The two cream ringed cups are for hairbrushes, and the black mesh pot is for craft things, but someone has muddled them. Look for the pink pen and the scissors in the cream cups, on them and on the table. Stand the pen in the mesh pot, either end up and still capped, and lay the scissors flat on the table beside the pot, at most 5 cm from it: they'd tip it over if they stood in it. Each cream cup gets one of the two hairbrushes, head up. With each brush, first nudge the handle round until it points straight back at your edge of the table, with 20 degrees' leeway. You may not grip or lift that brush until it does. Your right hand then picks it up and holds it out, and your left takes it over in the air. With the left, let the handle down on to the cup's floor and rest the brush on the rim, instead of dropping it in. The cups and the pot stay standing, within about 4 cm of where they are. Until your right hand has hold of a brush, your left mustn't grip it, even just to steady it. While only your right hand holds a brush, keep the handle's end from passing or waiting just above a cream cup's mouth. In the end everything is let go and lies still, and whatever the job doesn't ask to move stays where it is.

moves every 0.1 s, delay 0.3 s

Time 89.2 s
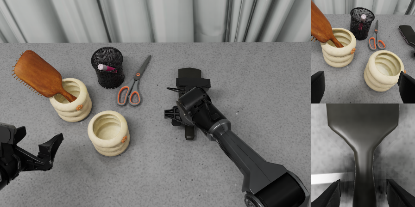C561 R523714354501597523600500495051 L438661321531553579595485472081

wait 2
R500499500500500500460
R500499500500500500460
R500499500500500500464
R500499500500500500479
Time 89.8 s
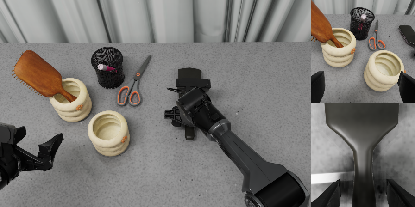C561 R523715354501597523600500495036 L438662321531553579595485472081

R500499500500500500479
R500499500500500500479
R500491500502499501490
R500483500503499502490
